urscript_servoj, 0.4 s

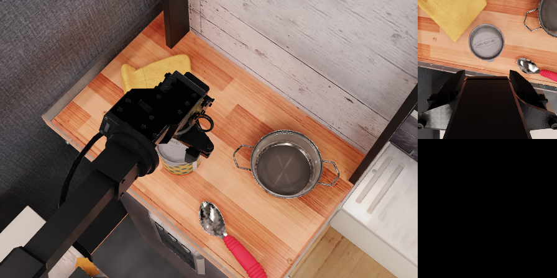R joints 7 -10 28 11 72 -5, 245 54 157, 1 13 -99, 13 -98 -13, 53. Camera 88 -131 777, 28 23 -93, 63 -78 0
servoj([0.1255, -0.1710, 0.4897, 0.1876, 1.2514, -0.0822])
rq_move(12)

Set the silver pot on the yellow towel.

servoj([-0.0924, -0.0443, 0.4407, 0.1490, 1.1962, -0.0719])
rq_move(48)
